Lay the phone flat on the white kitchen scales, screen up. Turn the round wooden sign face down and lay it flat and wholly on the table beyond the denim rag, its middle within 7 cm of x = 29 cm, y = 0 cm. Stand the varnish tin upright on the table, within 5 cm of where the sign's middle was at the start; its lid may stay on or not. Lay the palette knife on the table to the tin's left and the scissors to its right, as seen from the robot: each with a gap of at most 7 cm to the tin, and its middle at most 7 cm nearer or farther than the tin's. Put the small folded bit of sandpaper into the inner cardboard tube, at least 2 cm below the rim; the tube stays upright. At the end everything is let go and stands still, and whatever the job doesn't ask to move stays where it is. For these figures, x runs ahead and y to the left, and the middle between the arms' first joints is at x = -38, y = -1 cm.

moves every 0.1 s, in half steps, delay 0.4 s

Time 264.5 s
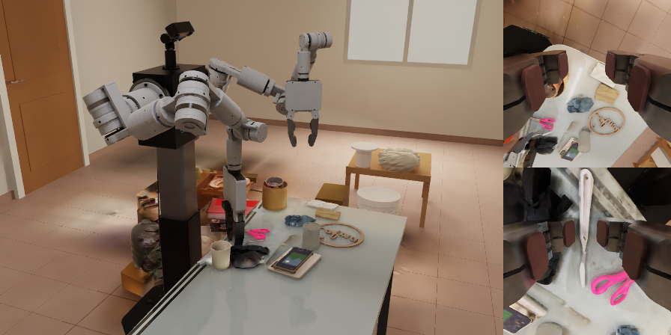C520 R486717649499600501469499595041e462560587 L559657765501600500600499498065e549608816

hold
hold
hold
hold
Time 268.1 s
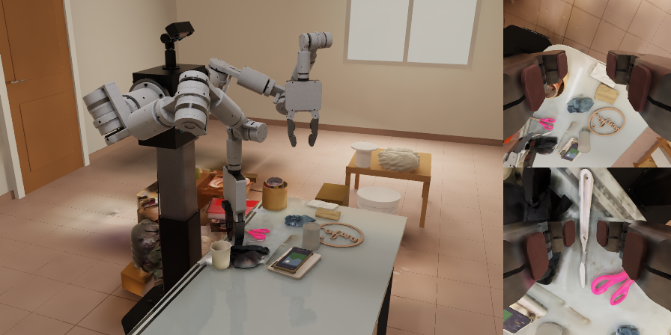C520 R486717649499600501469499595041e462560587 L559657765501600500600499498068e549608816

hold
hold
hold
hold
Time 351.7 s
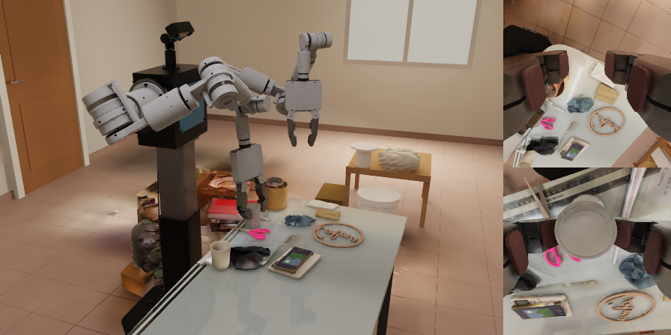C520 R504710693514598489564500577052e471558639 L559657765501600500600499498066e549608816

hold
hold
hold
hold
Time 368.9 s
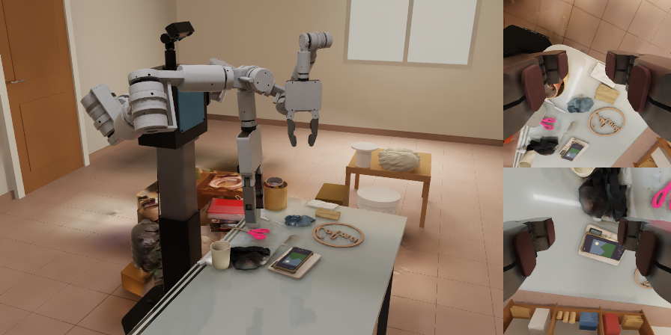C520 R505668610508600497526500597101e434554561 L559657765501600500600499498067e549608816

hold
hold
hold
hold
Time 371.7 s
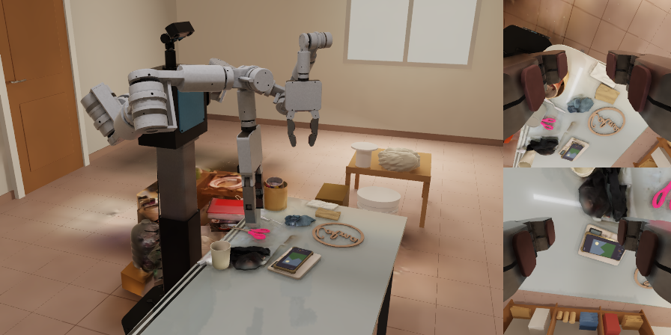C520 R505668610508600497526500597101e434554561 L559657765501600500600499498068e549608816

hold
hold
hold
hold
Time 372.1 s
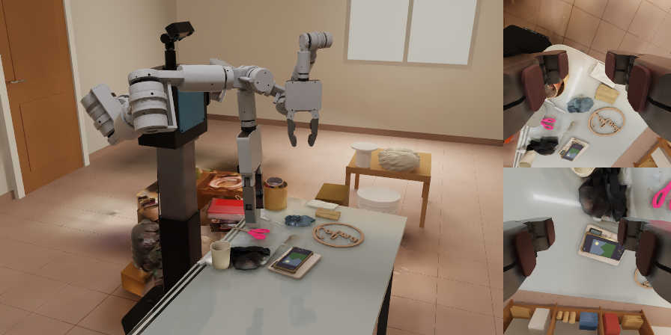C520 R505668610508600497526500597101e434554561 L559657765501600500600499498067e549608816

hold
hold
hold
hold
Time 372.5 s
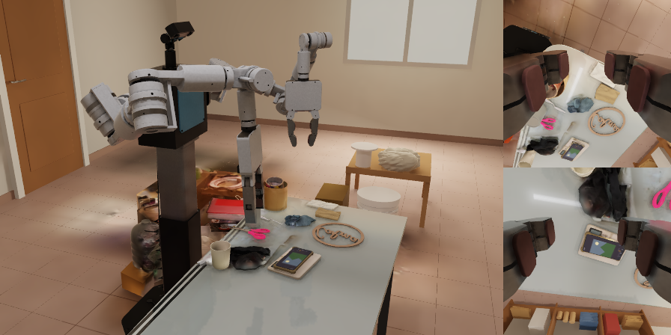C520 R505668610508600497526500597101e434554561 L559657765501600500600499498064e549608816

hold
hold
hold
hold
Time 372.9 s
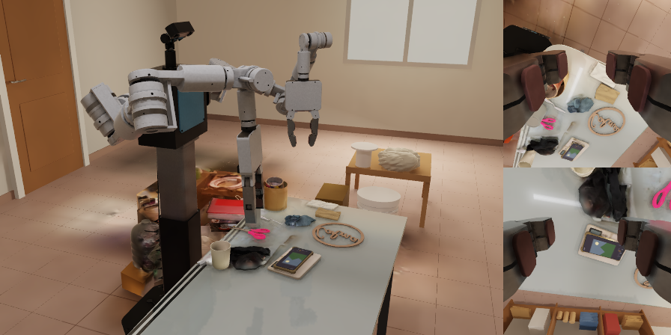C520 R505668610508600497526500597101e434554561 L559657765501600500600499498066e549608816

hold
hold
hold
hold
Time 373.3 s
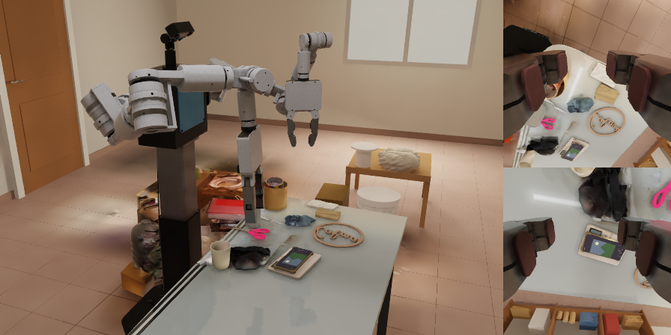C520 R505668610508600497526500597101e434554561 L559657765501600500600499498069e549608816

hold
hold
hold
hold
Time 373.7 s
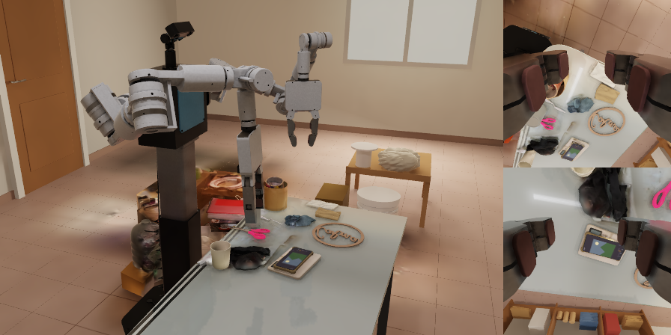C520 R505668610508600497526500597101e434554561 L559657765501600500600499498066e549608816

hold
hold
hold
hold
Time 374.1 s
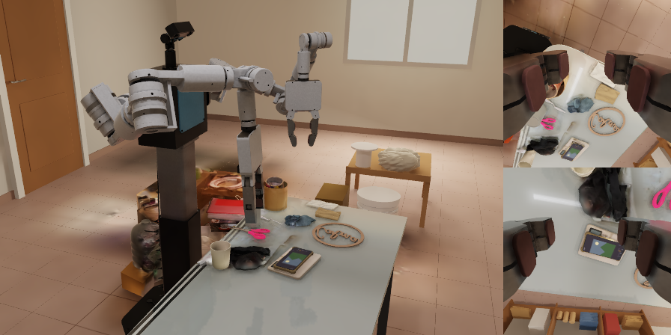C520 R505668610508600497526500597101e434554561 L559657765501600500600499498064e549608816

hold
hold
hold
hold
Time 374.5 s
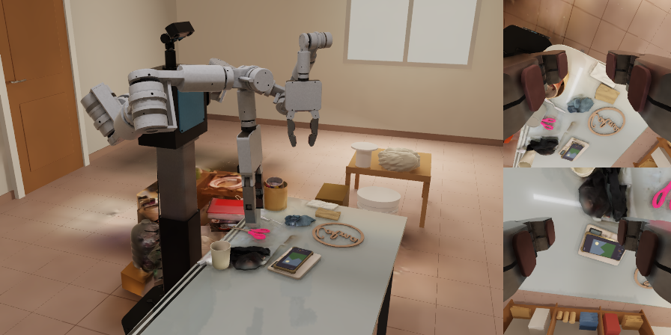C520 R505668610508600497526500597101e434554561 L559657765501600500600499498066e549608816

hold
hold
hold
hold
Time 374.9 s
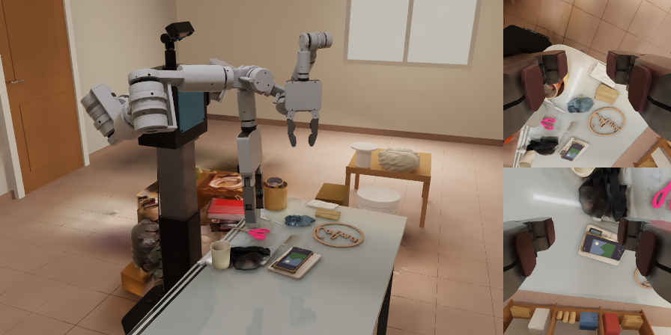C520 R505668610508600497526500597101e434554561 L559657765501600500600499498069e549608816

hold
hold
hold
hold
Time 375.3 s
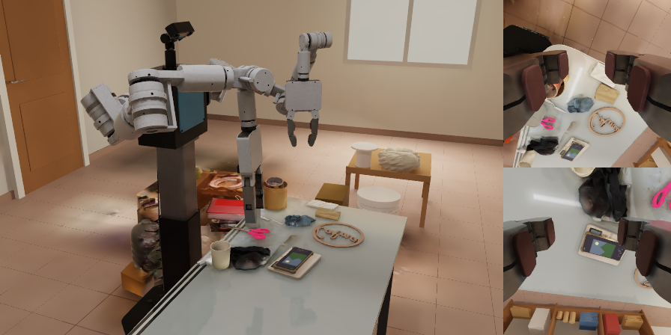C520 R505668610508600497526500597101e434554561 L559657765501600500600499498067e549608816

hold
hold
hold
hold
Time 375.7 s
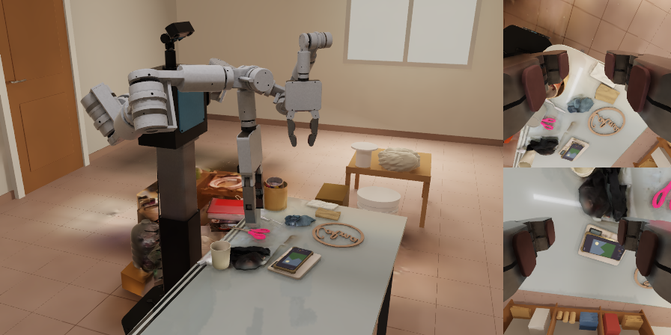C520 R505668610508600497526500597101e434554561 L559657765501600500600499498064e549608816

hold
hold
hold
hold
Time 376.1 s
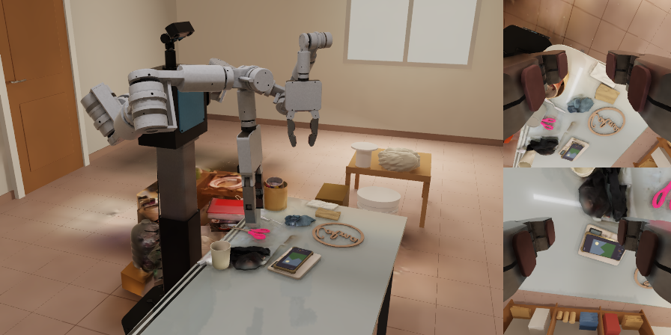C520 R505668610508600497526500597101e434554561 L559657765501600500600499498067e549608816

hold
hold
hold
hold
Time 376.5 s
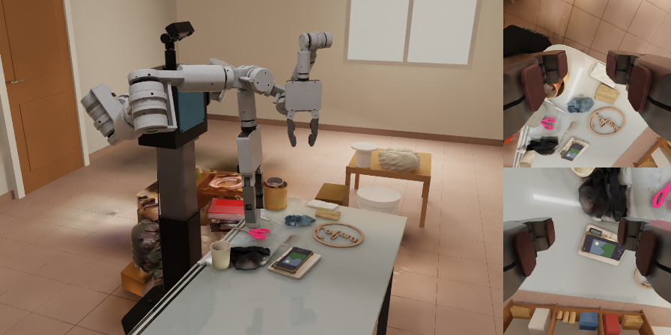C520 R505668610508600497526500597101e434554561 L559657765501600500600499498069e549608816

hold
hold
hold
hold
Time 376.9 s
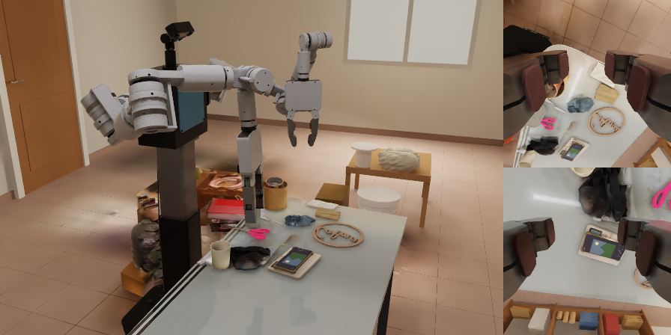C520 R505668610508600497526500597101e434554561 L559657765501600500600499498066e549608816

hold
hold
hold
hold
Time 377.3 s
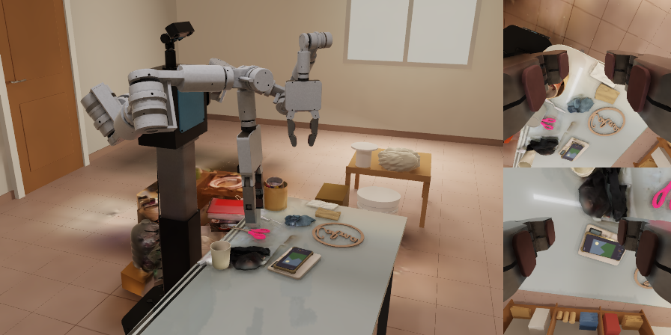C520 R505668610508600497526500597101e434554561 L559657765501600500600499498064e549608816

hold
hold
hold
hold
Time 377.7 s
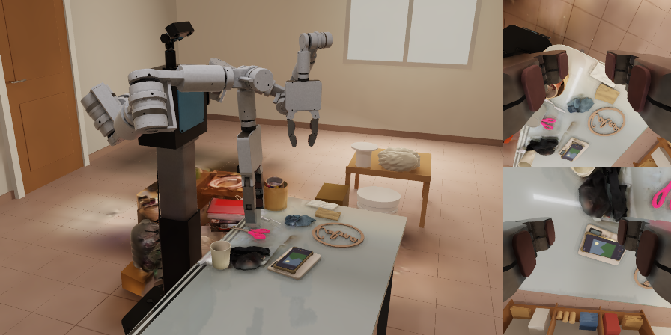C520 R505668610508600497526500597101e434554561 L559657765501600500600499498066e549608816

done
